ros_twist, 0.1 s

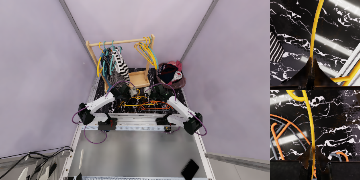R 214 -115 158, 28 66 -70, 96 -27 13, 4. L 198 101 150, 30 -40 -87, -90 -42 -11, 5. Camera -180 12 952, 52 1 -86, 1 -100 -1

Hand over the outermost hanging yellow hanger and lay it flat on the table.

right_twist: {linear: {x: 0.000, y: 0.000, z: 0.000}, angular: {x: 0.00, y: 0.00, z: 0.00}}
right_gripper: {position: 0.030}
left_twist: {linear: {x: 0.007, y: 0.016, z: -0.003}, angular: {x: 0.07, y: -0.03, z: 0.07}}
left_gripper: {position: 0.000}
